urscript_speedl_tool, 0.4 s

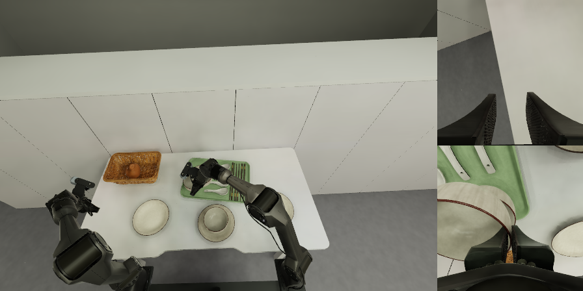R -132 842 472, -33 93 19, -40 4 -92, 4. L -603 778 346, -35 87 35, 88 43 -18, 26. Camera 987, -2 76 65, 100 3 0

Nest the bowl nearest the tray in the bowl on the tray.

speedl(in_tool([-0.063, 0.004, 0.034, -0.04, 0.00, -0.08]), a=5) # right
rq_move(255) # right
speedl(in_tool([0.000, 0.000, 0.000, 0.00, 0.00, 0.00]), a=5) # left
rq_move(189) # left
